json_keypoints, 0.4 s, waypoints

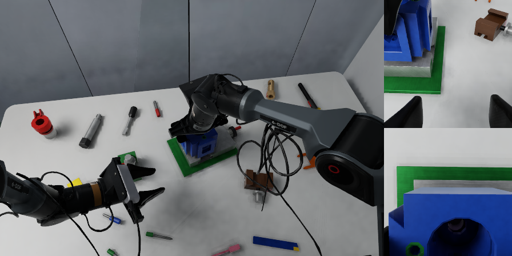R 398 -18 109, 26 8 -96, 31 -95 1, 87. L 269 104 103, 29 -86 -42, -95 -32 2, 52. Camera 10 48 710, 55 -8 -83, -14 -99 0
{"right": {"points": [366.2, -27.4, 224.7, 381.1, 32.6, 108.8, 414.3, -69.1, 109.8]}, "left": {"points": [235.0, 207.4, 153.6, 235.2, 92.2, 104.2, 303.6, 115.7, 102.7]}}

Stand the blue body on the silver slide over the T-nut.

{"right": {"points": [365.2, -27.5, 221.2, 386.4, 13.2, 105.5, 406.8, -49.7, 106.0]}, "left": {"points": [235.1, 207.4, 153.7, 235.5, 92.3, 104.4, 303.4, 115.6, 102.8]}}
